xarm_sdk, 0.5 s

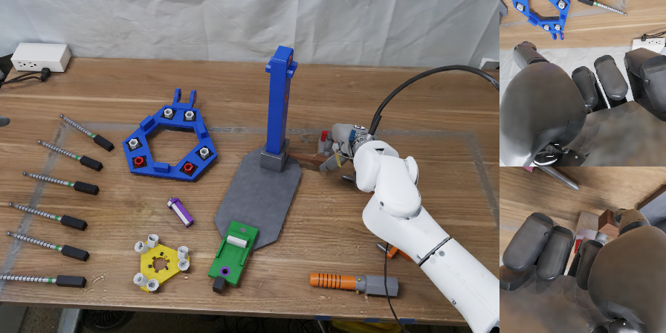R 641 -131 54, 8 25 -96, -95 32 1, 15, tips -27 -154 232, -25 -177 234, -7 -141 131, 15 -145 126, 32 -144 124. L 535 462 310, 32 -49 -81, 91 40 12, 89, tips -59 112 238, -60 214 237, -18 134 146, 1 139 144, 16 150 121. Camera 2 10 853, 61 3 -79, 5 -100 1
right.set_servo_cartesian([641.4, -130.5, 54.5, 179.6, 15.3, -108.9])
right.set_gripper_position(134)
right.move_thumb(-26.6, -153.9, 231.8)
right.move_index(-24.9, -177.5, 233.6)
right.move_middle(-6.7, -140.7, 131.4)
right.move_ring(15.2, -145.2, 126.3)
right.move_little(31.7, -144.1, 124.3)
left.set_servo_cartesian([535.0, 462.4, 310.0, 171.6, 34.9, 109.2])
left.set_gripper_position(792)
left.move_thumb(-58.5, 112.5, 238.1)
left.move_index(-59.7, 214.2, 237.4)
left.move_middle(-17.5, 134.4, 146.0)
left.move_ring(1.3, 138.5, 143.5)
left.move_little(16.1, 149.6, 121.4)

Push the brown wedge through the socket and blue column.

right.set_servo_cartesian([644.3, -113.9, 53.0, 179.3, 15.3, -108.9])
right.set_gripper_position(0)
right.move_index(-24.9, -177.4, 233.6)
right.move_little(31.7, -144.1, 124.4)
left.set_servo_cartesian([535.0, 462.6, 310.1, 171.6, 34.9, 109.2])
left.set_gripper_position(808)
left.move_thumb(-58.5, 112.6, 238.1)
left.move_index(-59.5, 213.5, 237.6)
